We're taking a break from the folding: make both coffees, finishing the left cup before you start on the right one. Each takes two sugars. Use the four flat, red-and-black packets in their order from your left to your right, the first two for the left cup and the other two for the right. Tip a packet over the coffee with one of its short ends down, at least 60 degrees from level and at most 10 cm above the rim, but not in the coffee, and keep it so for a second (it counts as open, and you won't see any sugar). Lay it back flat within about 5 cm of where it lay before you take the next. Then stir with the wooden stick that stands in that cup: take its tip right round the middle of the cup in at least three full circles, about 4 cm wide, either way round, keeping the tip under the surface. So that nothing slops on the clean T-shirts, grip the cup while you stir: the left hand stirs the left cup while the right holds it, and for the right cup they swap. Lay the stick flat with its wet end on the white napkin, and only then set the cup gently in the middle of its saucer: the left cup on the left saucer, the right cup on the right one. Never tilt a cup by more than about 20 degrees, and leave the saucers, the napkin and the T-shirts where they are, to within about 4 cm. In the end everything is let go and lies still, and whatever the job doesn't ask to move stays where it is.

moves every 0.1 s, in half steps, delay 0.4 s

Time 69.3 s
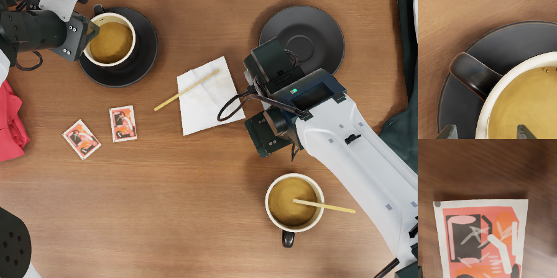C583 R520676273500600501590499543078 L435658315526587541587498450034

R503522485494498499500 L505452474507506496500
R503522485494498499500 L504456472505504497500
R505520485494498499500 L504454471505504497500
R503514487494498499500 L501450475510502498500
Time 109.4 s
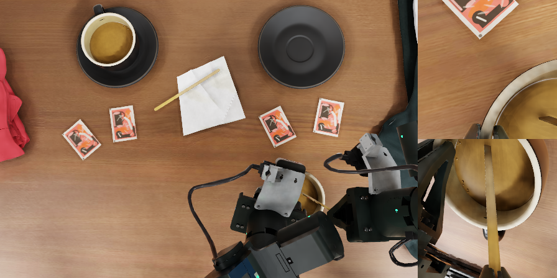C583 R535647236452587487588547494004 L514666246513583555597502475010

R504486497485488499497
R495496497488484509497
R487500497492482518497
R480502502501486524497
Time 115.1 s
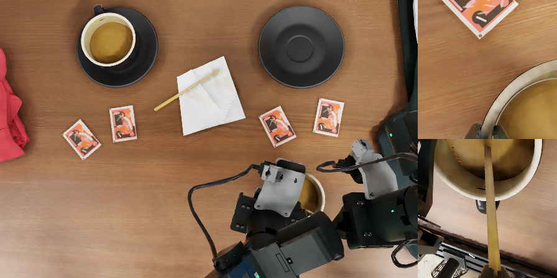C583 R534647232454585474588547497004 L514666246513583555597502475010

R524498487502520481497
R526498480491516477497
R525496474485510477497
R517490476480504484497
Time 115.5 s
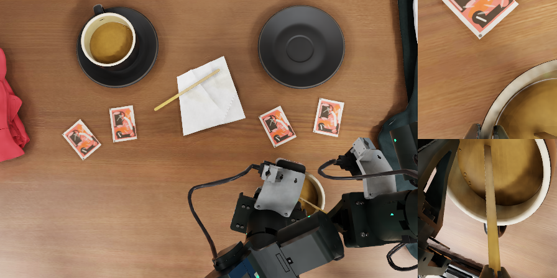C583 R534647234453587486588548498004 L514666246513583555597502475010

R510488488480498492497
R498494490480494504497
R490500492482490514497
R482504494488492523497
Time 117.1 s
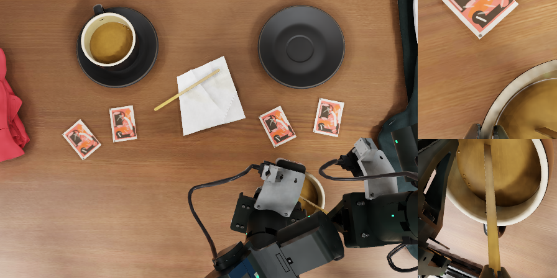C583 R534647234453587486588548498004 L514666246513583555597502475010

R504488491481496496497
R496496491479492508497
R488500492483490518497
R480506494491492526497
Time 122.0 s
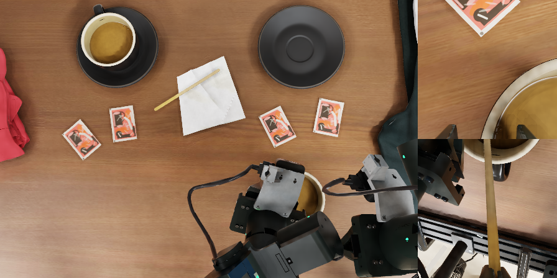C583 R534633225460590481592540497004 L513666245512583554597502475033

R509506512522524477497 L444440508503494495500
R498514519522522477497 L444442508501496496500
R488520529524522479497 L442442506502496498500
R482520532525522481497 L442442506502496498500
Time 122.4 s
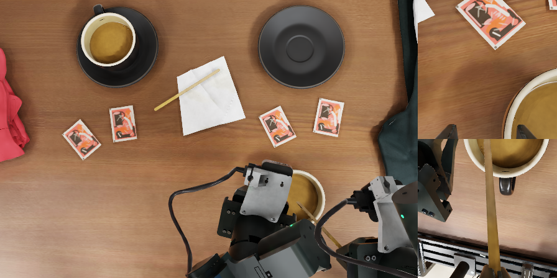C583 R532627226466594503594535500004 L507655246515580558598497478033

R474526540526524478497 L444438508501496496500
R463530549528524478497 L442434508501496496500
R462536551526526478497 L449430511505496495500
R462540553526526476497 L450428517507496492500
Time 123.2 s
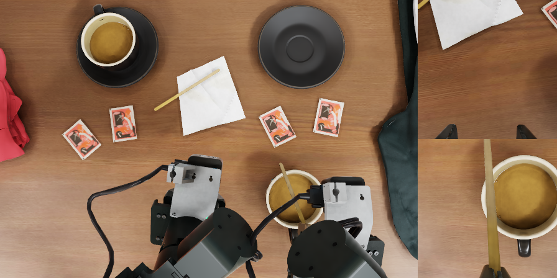C583 R519633235479592532597523497004 L484641246507583555599500488033

R453522559535522482497 L437464511505500497500
R450516564537522482497 L434474508504502497500
R441504568540522485497 L430482507502502500500
R438500566540520487497 L433488504
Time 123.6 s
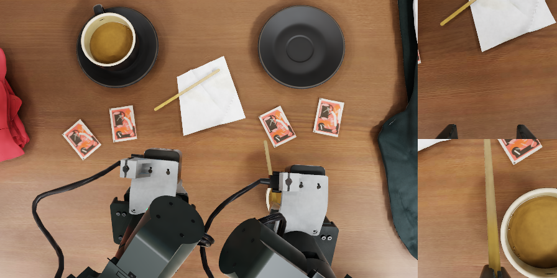C583 R511640242490589545599514493004 L472636248504583556600499494033

R440506564540518487497 L433494500502504500500
R440508564542518487497 L430496498500504500500
R441510561540518487497 L434496499
R448520554540518487497 L435494501500506500500
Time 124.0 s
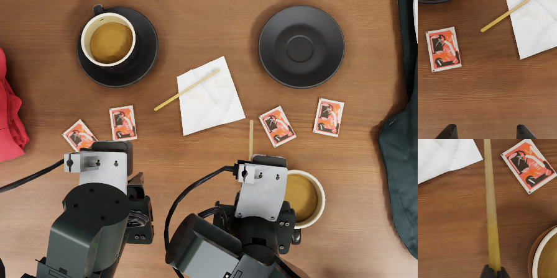C583 R502646249501582557599507489004 L458634250501583556600499499033

R451528551543518489497 L433494502500508500500
R456532544542518487497 L437492503502508502500
R465542536538516488497 L467490507504510501500
R470548533537514490497 L495486507506512499500
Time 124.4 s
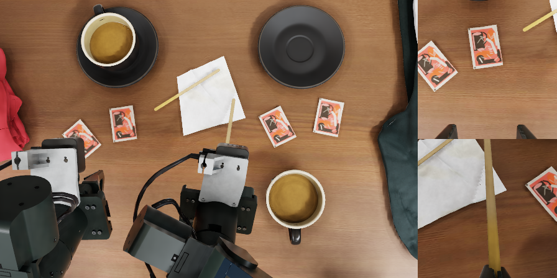C583 R493651256510573568599502484004 L444634250498584555600500504033

R475548528535512491497 L508484509506510499500
R482528520527510492497 L506482509506506499500
R484520513522508495497 L504482507506504499500
R482514514518506500497 L504482507508504498500
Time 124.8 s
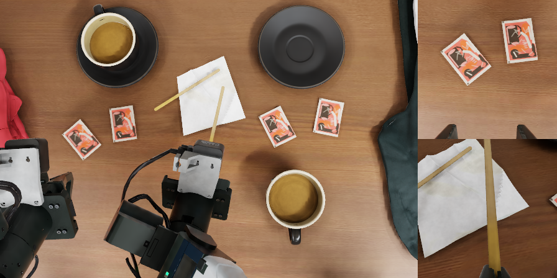C583 R488661261517561577598499479004 L436635249497585553600501504033

R482520512516506501497 L502482508508504498500
R487526507514504499497 L502482508506502499500
R485522507512504499497 L499484506
R489518504512504499497 L499486504
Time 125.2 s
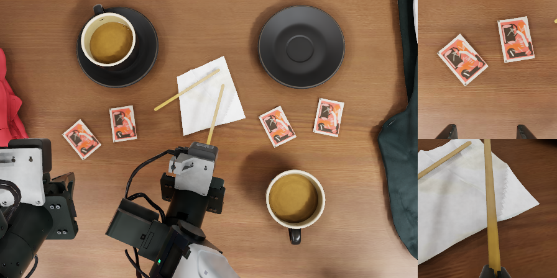C583 R487667263521555581597497477004 L436636249498585553600501502033

R491518504512504498497 L498494502
R489518504512504498497
R489518504512504498497
R489514504512504499497
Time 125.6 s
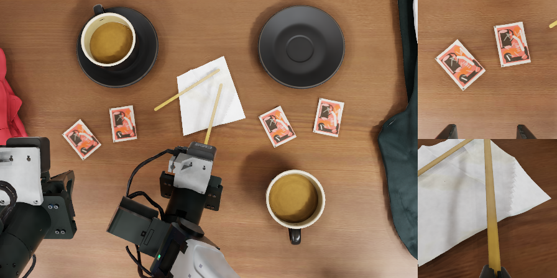C583 R486671264522554581597498476004 L436634250500584555600500501033

R487506505512504499497
R487500505510502500497
R487500505510502500497
R487500505510502500497
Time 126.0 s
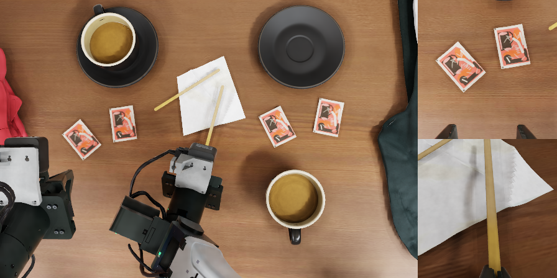C583 R487674264523554581597497475004 L436633250499584555600500501033

R488500502510502500497
R490498502508502500497
R494496501506502501497
R496496503
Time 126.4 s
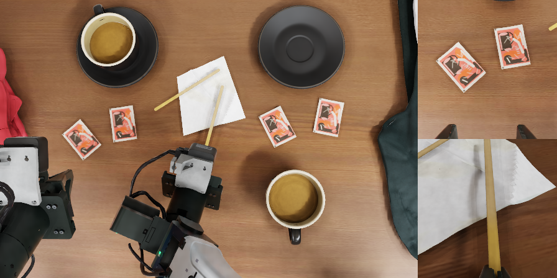C583 R486675264522553582597497475004 L436633250499583555600500501033

hold
hold
hold
hold
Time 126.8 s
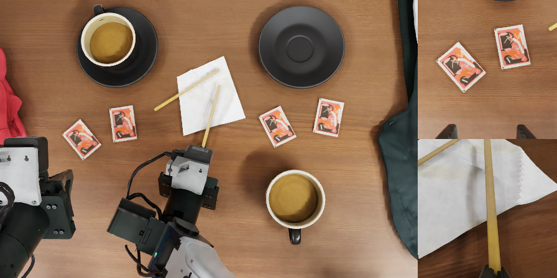C583 R485675264523550584597498474004 L436633250499583555600500501033

hold
R500500500500500500519
R500500500500500500519
R500478500500500502513
R502456500501500504500
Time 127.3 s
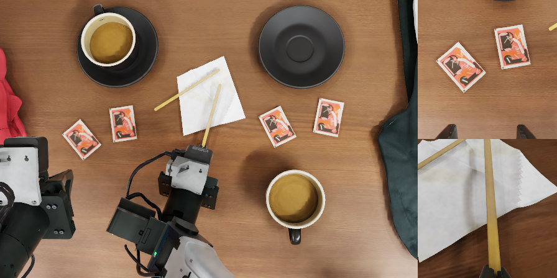C583 R485675264523549584597498474004 L436633250499583555600500501033

R512434491493498508500
R521412485488498513500
R541400473477496517500
R561410461464494516500
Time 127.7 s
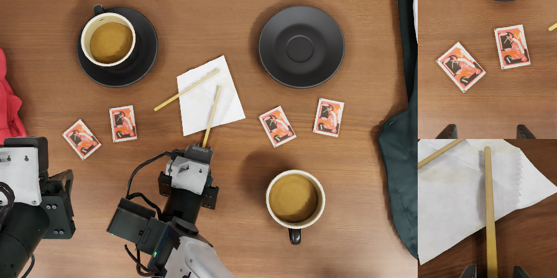C583 R485675264524550584597497474021 L436633250499583555600500501033

R572436452458494513500
R574456454456494513500
R557476461463494510500
R558490457461492508500
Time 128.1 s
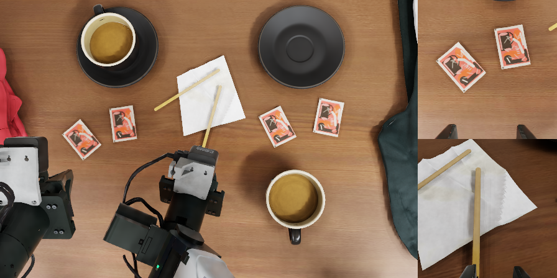C583 R490661260520557579597498476021 L436633250499583555600500501033

R562500454462490506500
R566502453462490506500
R544500466475492505500
R538502467477492505500
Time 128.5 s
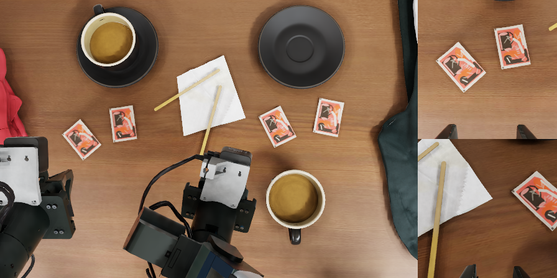C583 R498654255516571568597500477021 L436633250499584555600500501033

R540508467478492503500
R544508468478494503500
R539502473482494502500
R535502474484494501500
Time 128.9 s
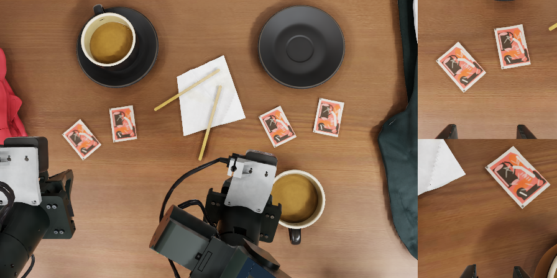C583 R505654251513580559598500479021 L436633250499584555600500501033

R533504475486494501500
R532504477486494503500
R534504477486494503500
R532502477486496501500
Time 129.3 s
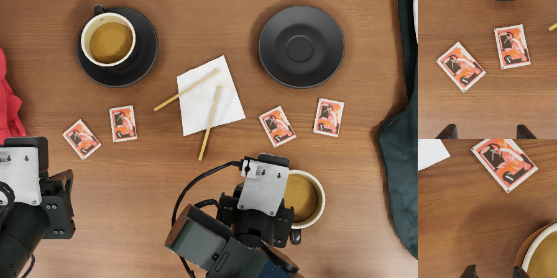C583 R509654248511584553598499480021 L436633250499584555600500501033

R526502480488496501500
R521502485492496502500
R520502488494496501500
R518500488494496501500
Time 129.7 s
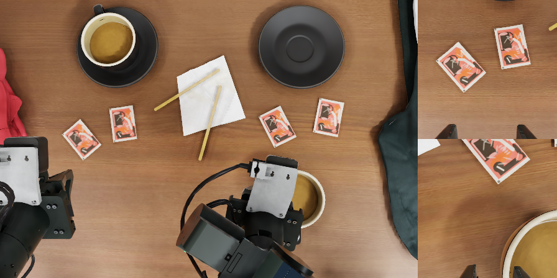C583 R511655246510586549598499481021 L436633250499584555600500501033

R518500488494498501500
R516500488
R512500491
R509502494
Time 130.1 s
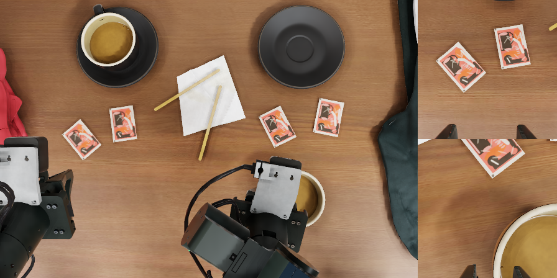C583 R512655245510587547598499482021 L436633250499584555600500501033

R507504494
R504502497
hold
hold
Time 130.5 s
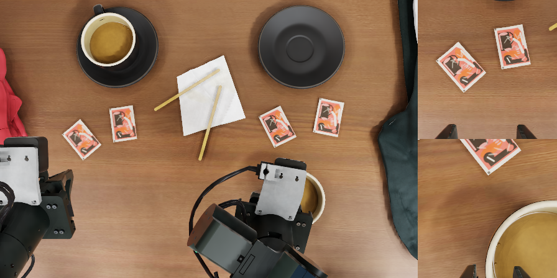C583 R514655244509588546598500482021 L436633250499584555600500501033

hold
R501514504500500500512
R502530508502500500513
R502540508500500500507
R504542507
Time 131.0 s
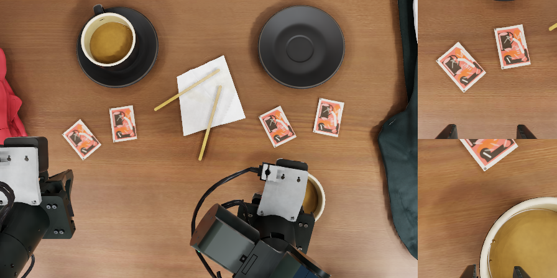C583 R514655244509589545598499483021 L436633250499584555600500501033

R503542505
R504536501497498495500
R502534500497498495500
R500532502
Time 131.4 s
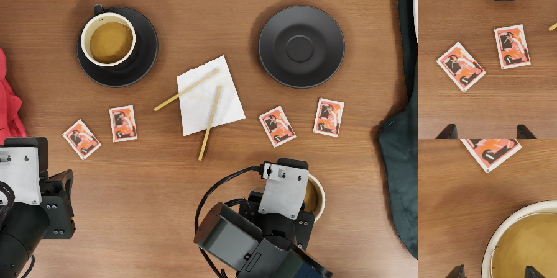C583 R514658245507588547598501482034 L436633250499584555600500501033

R500534502
R504536501497500495500
R504536501497500495500
R504532501
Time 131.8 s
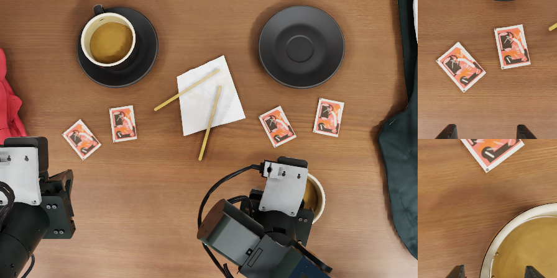C583 R514661246507588547599502483034 L436633250499584555600500501033

R502526500
R502520500
R500518500
R500518500
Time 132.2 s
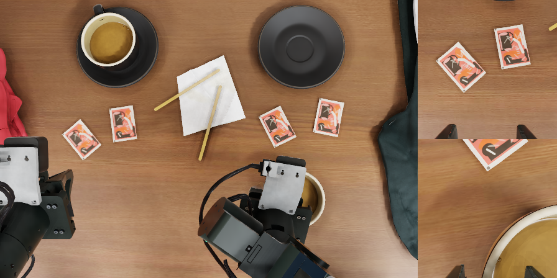C583 R515664246507588547599501483034 L436633250499584555600500501033

R500518500
R502514500
R500508500
hold
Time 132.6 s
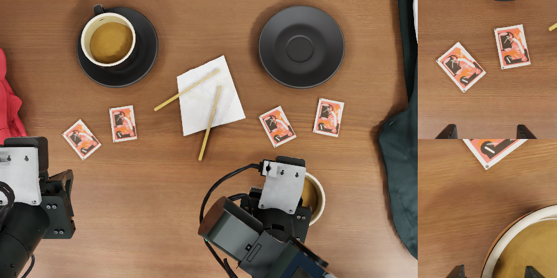C583 R515664246508588546599500483034 L436633250499584555600500501033

R500502500500500500466
R500500500500500500466
R502500500500500500488
R502500500500502500492
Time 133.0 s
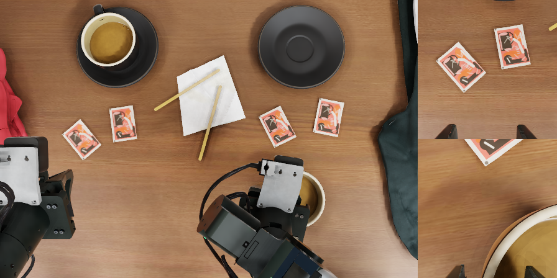C583 R515666246509589545599499483034 L436633250499584555600500501033

R502500500500502500492
R502500500500502500492
hold
hold
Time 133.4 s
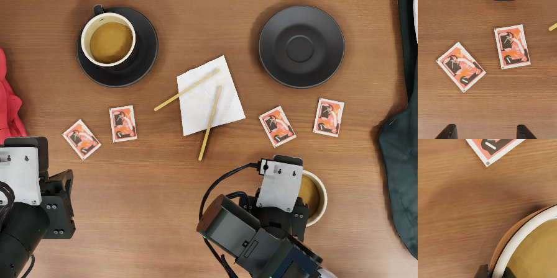C583 R515666246508589546599499483009 L436633250499584555600500501033

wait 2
R502476500
R502454500
R495432513
R481410535506500509492
R471394574515500513492
R467388597520498516492
R475396605519494512492
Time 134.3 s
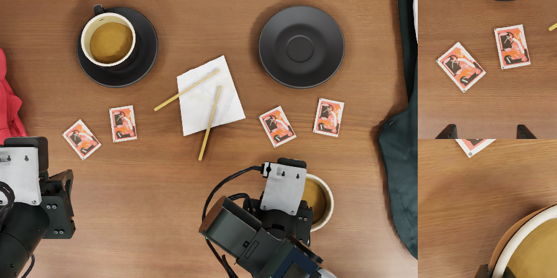C583 R519667242516591539598490483009 L436633250499584555600500501033

R483408604514492507492
R484430581511490502492
R485444583510490500492
R486446589510490500492
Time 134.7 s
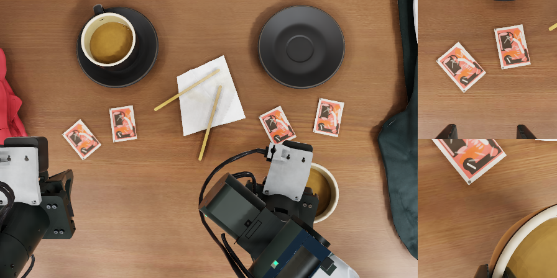C583 R518656252512591541598496479009 L436633250499584555600500501033

R486448581511492502492
R489452586513492501492
R489458592511492502492
R487462584511492502492
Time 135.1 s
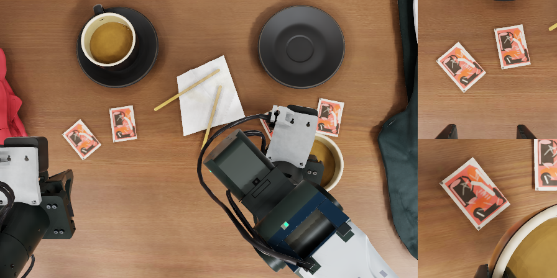C583 R518652262513591540598495480009 L436633250499584555600500501033

R490464590513492501492
R491462594513492501492
R489460586513492503492
R493460591513494501492
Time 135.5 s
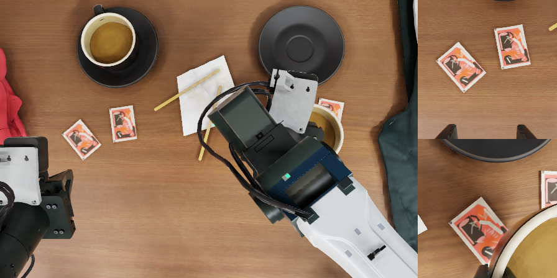C583 R518652273513591539598495480009 L436633250499584555600500501033

R492460598513492501492
R488458590515492503492
R493460591515492501492
R493462595515494501492
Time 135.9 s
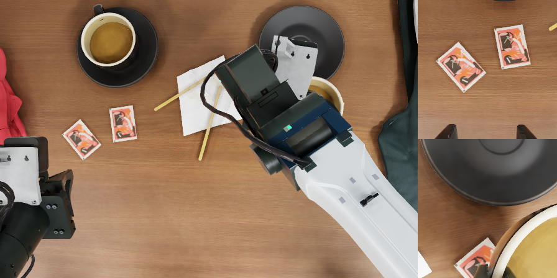C583 R519653284513592538598494480009 L436633250499584555600500501033

R490460588515494501492
R495468583515494501492
R495476583513494501492
R492470571515494501492
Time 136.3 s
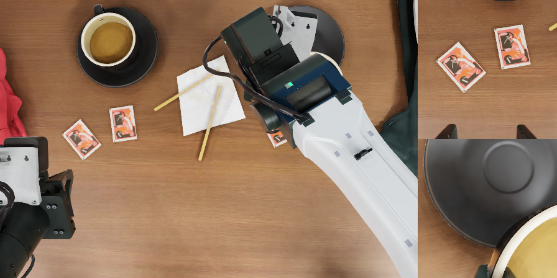C583 R519655296513591539598494481009 L436633250499584555600500501033

R495478562515494501492
R493480557515494501492
R492476557515494501492
R491478553515494503492
